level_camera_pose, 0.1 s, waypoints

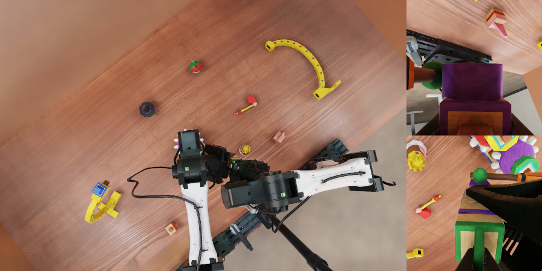R 99 978 7, -26 90 35, -96 -29 3, 5. L 83 1032 20, 66 74 13, 10 -26 96, 31. Camera 1273, 0 100 9, 100 0 0
R525744252474590535404471503005 L521758255566574513510474596031

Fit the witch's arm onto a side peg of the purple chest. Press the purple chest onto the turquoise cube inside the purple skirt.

R526745253471590534405469501000 L522757255567573512511474596000
